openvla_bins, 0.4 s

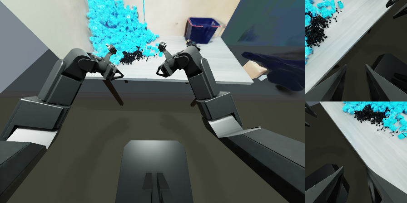R 47 -174 481, -54 2 84, 60 -69 40, 53. L -182 -154 468, 49 2 87, 64 67 -38, 44. Base. Camera 453, 1 -49 -87

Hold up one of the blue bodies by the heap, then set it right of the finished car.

128 128 128 128 128 128 133 128 128 128 128 128 128 111 143 130 128
